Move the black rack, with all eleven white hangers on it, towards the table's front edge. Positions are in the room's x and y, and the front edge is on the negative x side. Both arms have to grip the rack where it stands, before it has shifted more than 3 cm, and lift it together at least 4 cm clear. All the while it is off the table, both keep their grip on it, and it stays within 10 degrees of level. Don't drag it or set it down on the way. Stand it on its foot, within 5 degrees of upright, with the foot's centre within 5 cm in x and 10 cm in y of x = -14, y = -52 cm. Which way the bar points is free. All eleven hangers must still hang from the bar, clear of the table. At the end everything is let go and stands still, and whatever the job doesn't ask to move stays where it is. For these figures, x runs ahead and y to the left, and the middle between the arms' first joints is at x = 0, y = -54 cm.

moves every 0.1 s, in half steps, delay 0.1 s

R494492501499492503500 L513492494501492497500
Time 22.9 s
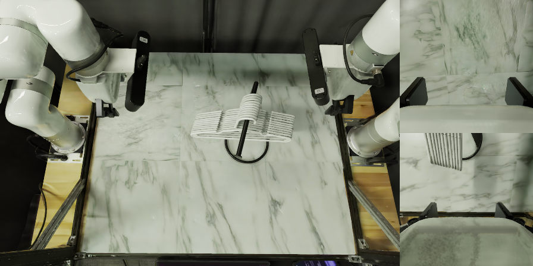C571 R583664333499600497497497400089 L447661331502600503504497600089

R488484503499486503500 L526484489503486497500
R475468507496474506495 L553472476506476493494
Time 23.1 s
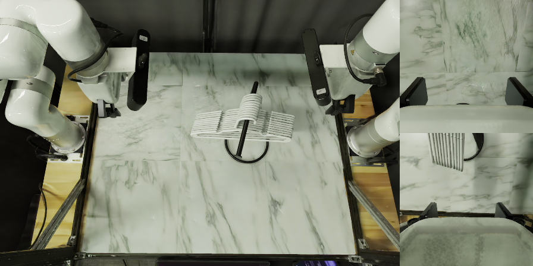C571 R583663333498600497502497400089 L449660330503600503499497600089

R462458508494462507495 L577462466508464488494
R451454513495460509491 L592464457508460488490
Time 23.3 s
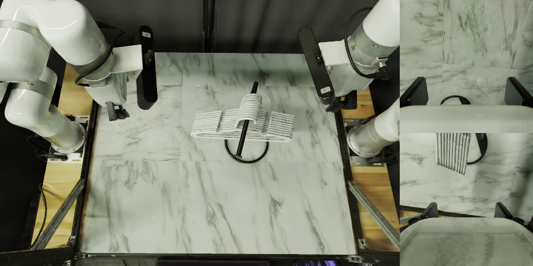C571 R580659333496600494515495401087 L455657327506600506486495599086

R445456514494456511494 L601468452510456487493
R441460515494456511491 L605474451510456487491
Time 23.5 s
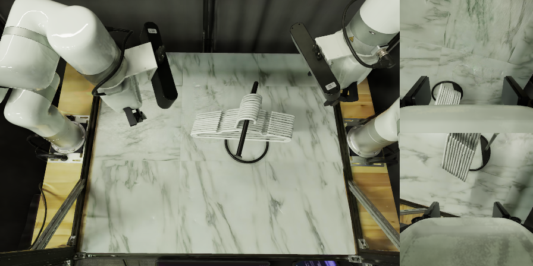C571 R575654334494599491532494406081 L465653323510599511469493595081

R437464517493456510494 L606476448510456487494
R433470517493454510491 L607482450510456487491
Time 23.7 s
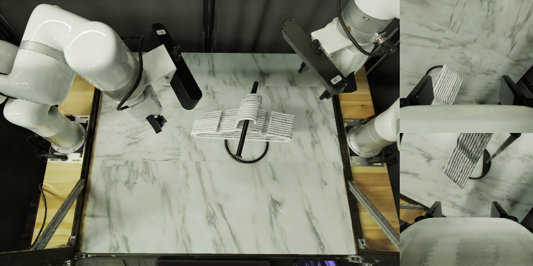C571 R569650336491599487549493413077 L476650318513598517451492587076

R431476518493454510494 L609486449510456487494
R431482518495454509492 L608492447510454487491
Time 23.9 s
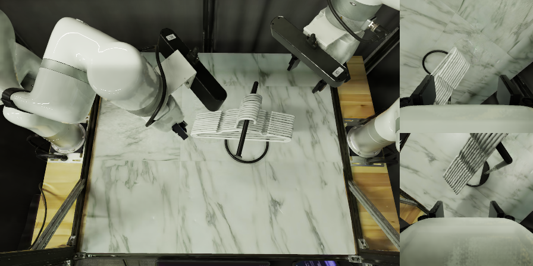C571 R562647337490598483565493424072 L487647313515596523436492576071

R429484518495454509494 L612494446510454487494
R431492518493456510492 L609500449510458487491
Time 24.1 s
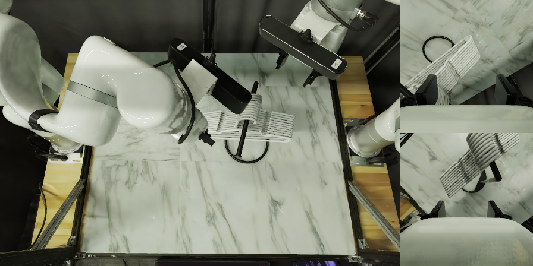C571 R555645339490597479578495438067 L498646308515595529422493562067

R432498519493458510494 L606504448508458488494
R442504517494464507493 L593510454507464490493
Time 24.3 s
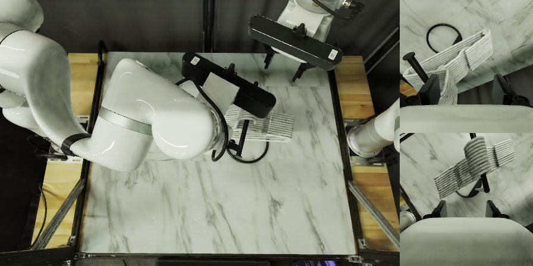C571 R548644340490596475588497453062 L509646303514593535412496548062

R447508515496470506500 L585514460507470490495
R465510509498478505500 L559514471506478493500
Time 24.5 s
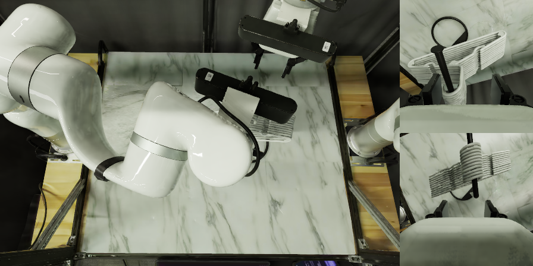C571 R542645342491596472594499465058 L518646299513591539406498535058

R479510507497488503500 L539514478502488495500
R491504504 L519506489501494497500
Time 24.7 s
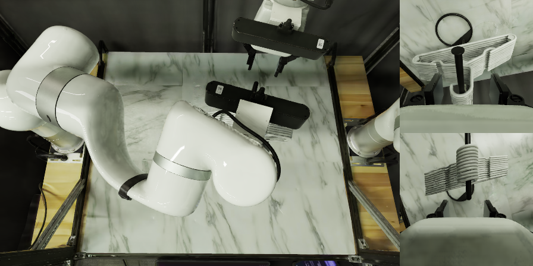C571 R539646343491595470596500472057 L523648296512590541404499529057

R497502503 L507502497
hold
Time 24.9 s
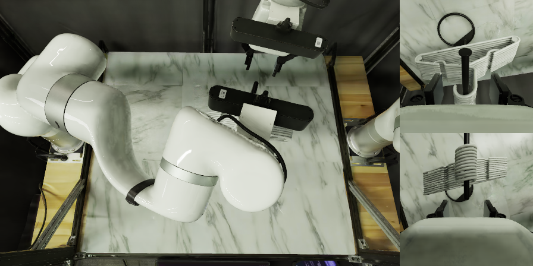C571 R538646343491595470596500473057 L525648296512590542404500527057

hold
hold
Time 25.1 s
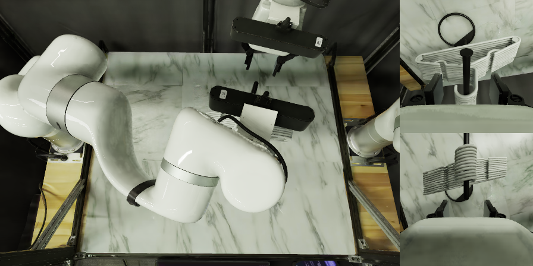C571 R538646343491595470596500473057 L525648296512590542404500527057

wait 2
R498514496 L501512506
R499526492 L503524512
R500542485 L501538522
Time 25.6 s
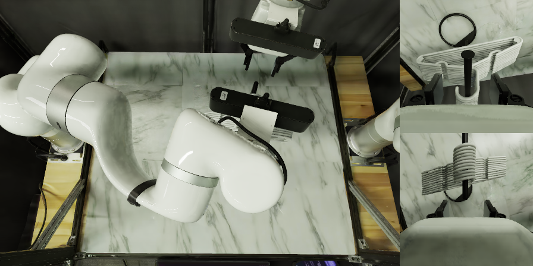C571 R538648343491595470596501473057 L525650296512590542404500527057

R499552483 L502548525
R499554483 L501548528
